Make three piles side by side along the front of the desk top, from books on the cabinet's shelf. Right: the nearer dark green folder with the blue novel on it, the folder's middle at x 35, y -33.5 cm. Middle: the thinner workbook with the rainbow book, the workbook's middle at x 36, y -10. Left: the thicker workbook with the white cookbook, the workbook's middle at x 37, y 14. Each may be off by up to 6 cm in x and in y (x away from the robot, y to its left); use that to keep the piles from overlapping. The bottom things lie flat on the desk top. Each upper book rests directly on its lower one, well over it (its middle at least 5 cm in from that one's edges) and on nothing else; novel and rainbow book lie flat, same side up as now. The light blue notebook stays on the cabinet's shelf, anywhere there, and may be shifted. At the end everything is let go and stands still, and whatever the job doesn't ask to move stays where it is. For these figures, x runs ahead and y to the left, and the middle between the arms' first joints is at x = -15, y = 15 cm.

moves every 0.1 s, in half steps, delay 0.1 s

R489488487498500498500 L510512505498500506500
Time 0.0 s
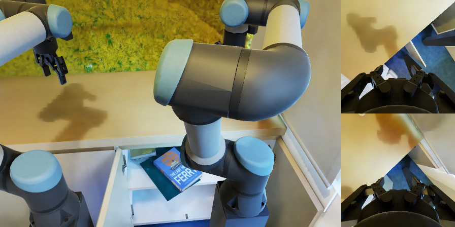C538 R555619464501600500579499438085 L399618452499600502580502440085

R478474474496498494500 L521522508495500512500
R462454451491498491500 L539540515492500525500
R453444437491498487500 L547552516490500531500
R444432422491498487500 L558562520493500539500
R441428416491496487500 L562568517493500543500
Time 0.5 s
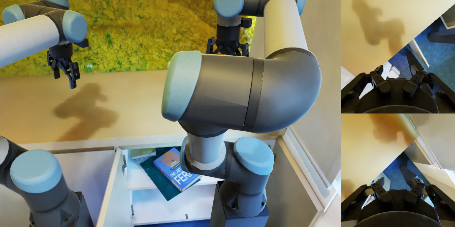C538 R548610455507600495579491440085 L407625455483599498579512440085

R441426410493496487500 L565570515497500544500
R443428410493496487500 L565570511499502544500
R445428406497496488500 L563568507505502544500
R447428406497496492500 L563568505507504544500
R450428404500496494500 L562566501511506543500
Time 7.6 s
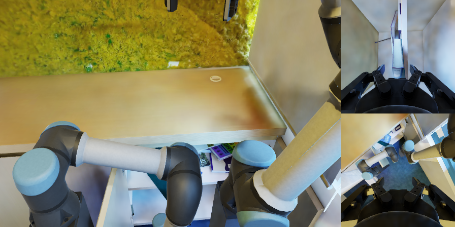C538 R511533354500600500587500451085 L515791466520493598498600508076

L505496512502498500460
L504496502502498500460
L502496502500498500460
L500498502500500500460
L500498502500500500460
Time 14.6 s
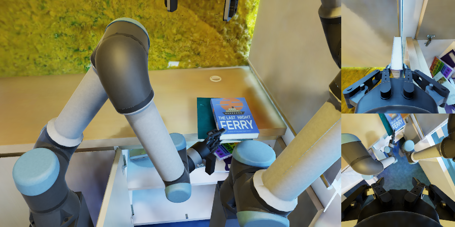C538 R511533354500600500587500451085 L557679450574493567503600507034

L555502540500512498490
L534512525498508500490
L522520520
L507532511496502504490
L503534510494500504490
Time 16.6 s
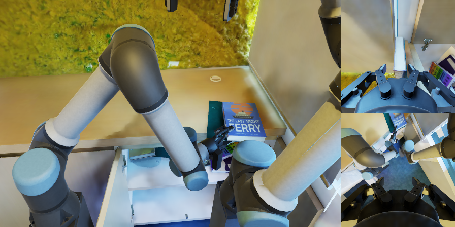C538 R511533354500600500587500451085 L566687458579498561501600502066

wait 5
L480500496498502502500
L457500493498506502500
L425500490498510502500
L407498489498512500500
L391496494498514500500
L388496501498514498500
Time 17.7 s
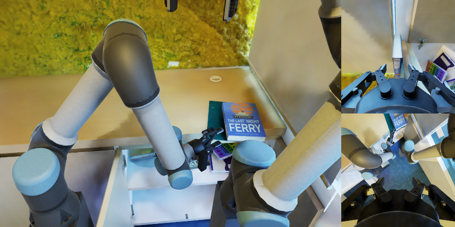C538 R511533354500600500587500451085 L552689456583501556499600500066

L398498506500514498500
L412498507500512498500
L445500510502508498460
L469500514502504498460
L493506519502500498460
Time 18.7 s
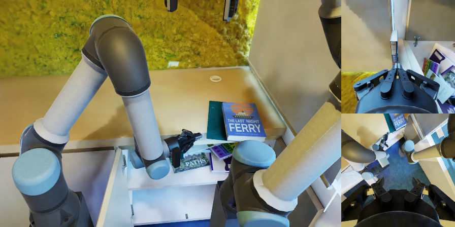C538 R511533354500600500587500451085 L533693462588501548499600500001

L543498507
L544498505
L559498505
L569498507
L575498506
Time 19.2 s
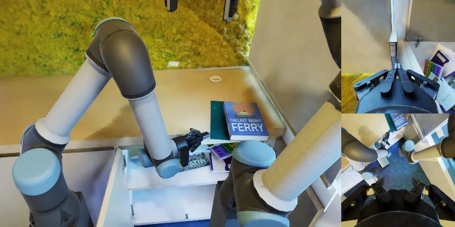C538 R511533354500600500587500451085 L543693463588500548500600500001

L573498506
L573498506
L575498506
L575498506
L573498504
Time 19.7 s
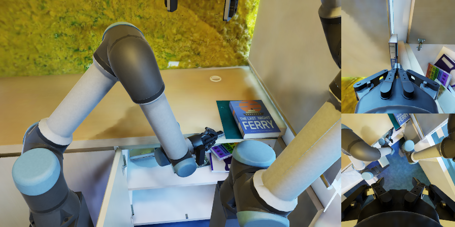C538 R511533354500600500587500451085 L559693465588500548500600500001

L544498493
L516498479
L492498444
L488494421
L514492401
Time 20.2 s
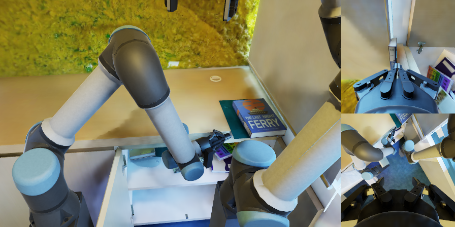C538 R511533354500600500587500451085 L564694460588501548499600500001

L547490402
L578490444
L585492487
L563494531
L531496544
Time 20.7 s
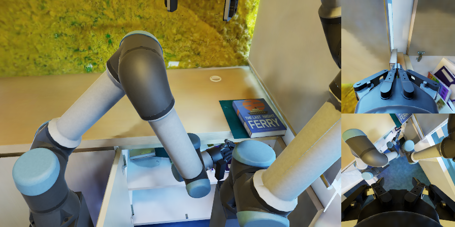C538 R511533354500600500587500451085 L576693447588500548500600500001

L506498554
L502498554
L498496554
L498496556
L500498550
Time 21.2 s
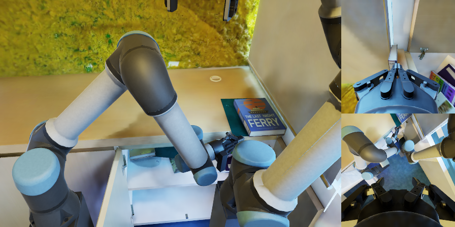C538 R511533354500600500587500451085 L578693458588500547500600500001

L500500546
L500498528
L501498514
hold
hold
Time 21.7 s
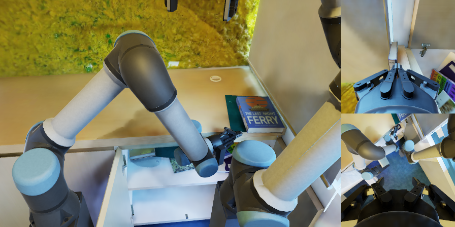C538 R511533354500600500587500451085 L577693465588500547500600500001

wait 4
L487496483
L473494466
L465500457500498500540
L467504460500494500540
L466536479500484502540
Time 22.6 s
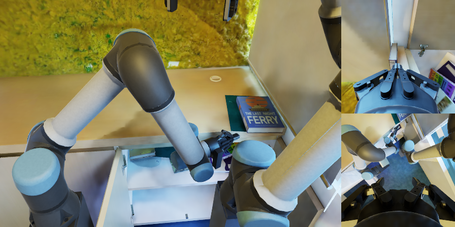C538 R511533354500600500587500451085 L573694460587501549500600500008

L465562493500474504527
L458596505498466506515
L450608506499464508500
L443616512499466508500
L441616519499468508500
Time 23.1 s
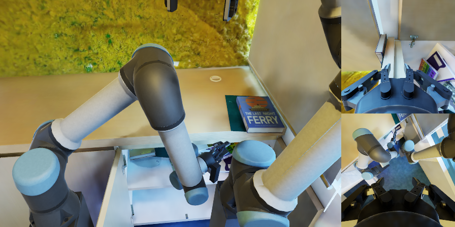C538 R511533354500600500587500451085 L563712460574504567495600499042

L440612533498472506500
L441608541496476506500
L442602557496480504500
L441598565494482504500
L442594575492484503500
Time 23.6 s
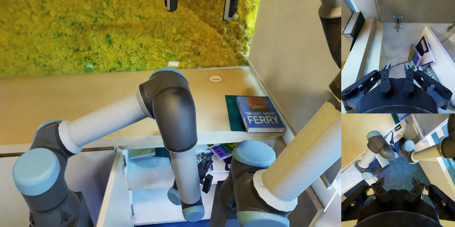C538 R511533354500600500587500451085 L550736469559509581491599495042

L442590577492484503500
L444590581490486503500
L444590581490486503500
L446590582488486503500
L446588582488486503500
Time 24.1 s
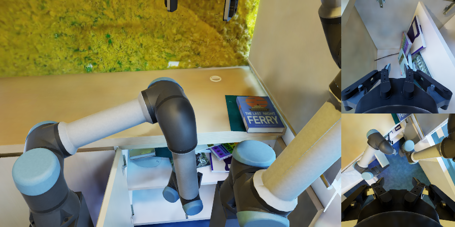C538 R511533354500600500587500451085 L537757487548516586490599487042

L450584578488488503500
L451580572488490503500
L460564557492494503500
L467550545494494502500
L484526523
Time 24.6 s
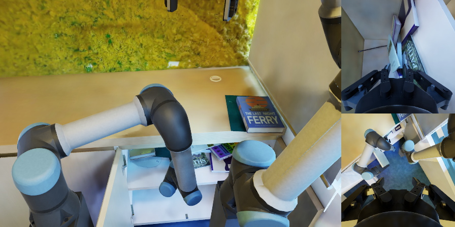C538 R511533354500600500587500451085 L526774504540524588489597478042

L495512508
hold
hold
L505502510498502500500
L510504521
L514506529
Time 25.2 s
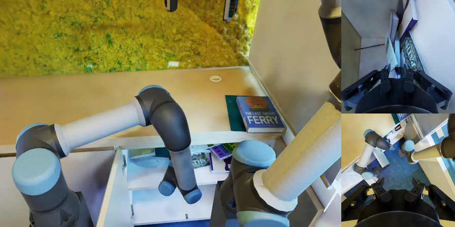C538 R511533354500600500587500451085 L525777507539526588489597477042

L514506527
L512504527500502500500
L512502529
L510502523
L510502523
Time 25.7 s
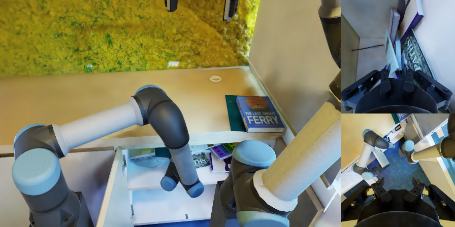C538 R511533354500600500587500451085 L528778513540526588489597477042

L510502525
L512500529
L510500523
L510500523
L512502525
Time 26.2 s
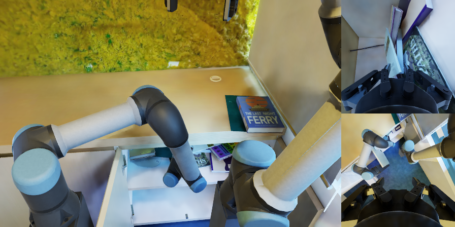C538 R511533354500600500587500451085 L531778519540526588489597477042

L512502523
L505502514
L500500504
L498492500502500498500
L500484498506500496500
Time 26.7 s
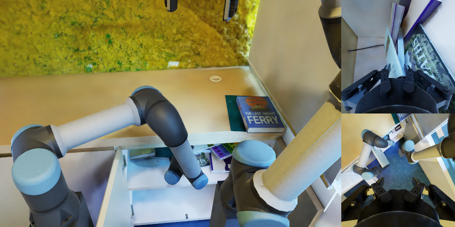C538 R511533354500600500587500451085 L532778522540526588489597477042

L500476498510500495500
L502470500512500495500
L502476500510500497460
L504482498508500495460
L504486498508500495460
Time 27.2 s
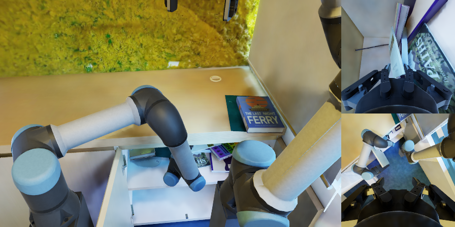C538 R511533354500600500587500451085 L531774522541519589492598483034

L502488496510500495474
L500492494510500497488
L499496492508502497489
L499496492508502497490
L498496494508500497490
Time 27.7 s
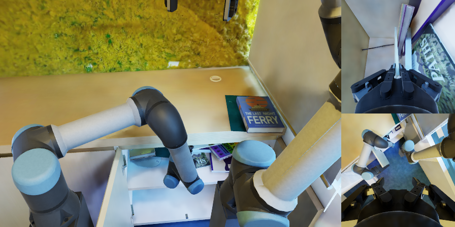C538 R511533354500600500587500451085 L532772522542511590496599490009

L496498494508500497491
L496500494508500499491
L498502494
L498502496
L497490490502502498492
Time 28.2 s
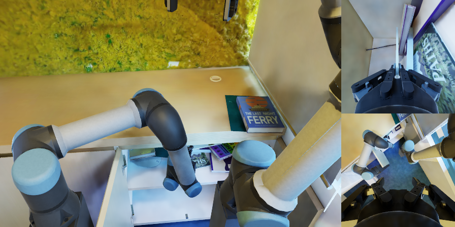C538 R511533354500600500587500451085 L532771521542505591498600495008

L495478482504504498492
L492466479508506495492
L494458478510506495492
L501468488508504495492
L506480496
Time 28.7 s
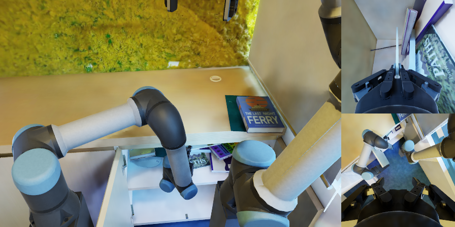C538 R511533354500600500587500451085 L529767517544501590500600499008

L508488501
L506490502
L506490502
L506492502
L504494500
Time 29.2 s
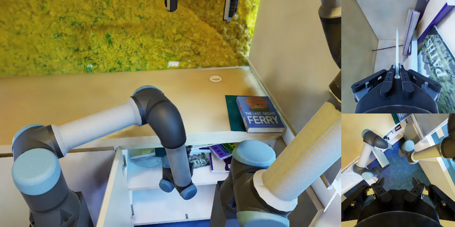C538 R511533354500600500587500451085 L529765517545500589500600500008

L502496500
hold
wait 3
L500494478500496500492
L499486456500494500492
L498476428500490500492
